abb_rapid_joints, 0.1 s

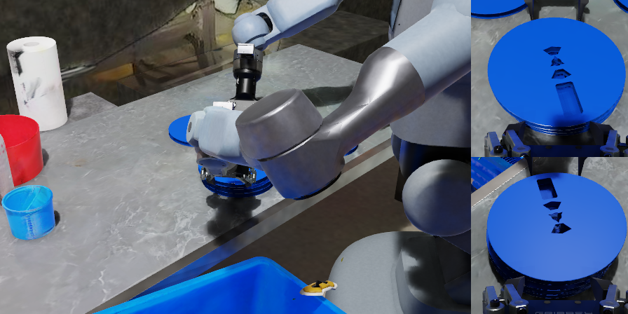R joints -17 25 -40 80 26 7 -59, 405 -260 39, 0 64 -77, 100 0 0, 71. L joints -5 -57 69 -90 -44 23 25, 406 -86 38, 0 -64 -76, -100 0 0, 72. Camera 251 1018 742, 11 -86 -50, -99 -13 0
T_ROB_R: MoveAbsJ [-17.1,24.6,-39.6,79.9,26.3,7.1,-59.1], vmax, fine, tool0;
T_ROB_R: g_MoveTo 71.1;
T_ROB_L: MoveAbsJ [-4.5,-56.5,69.3,-90.1,-44.4,22.7,25.5], vmax, fine, tool0;
T_ROB_L: g_MoveTo 71.8;

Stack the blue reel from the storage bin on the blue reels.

T_ROB_R: MoveAbsJ [-17.4,24.6,-39.7,79.4,26.6,8.2,-59.5], vmax, fine, tool0;
T_ROB_R: g_MoveTo 70.2;
T_ROB_L: MoveAbsJ [-4.2,-57.0,69.2,-89.9,-44.4,22.0,25.5], vmax, fine, tool0;
T_ROB_L: g_MoveTo 70.4;
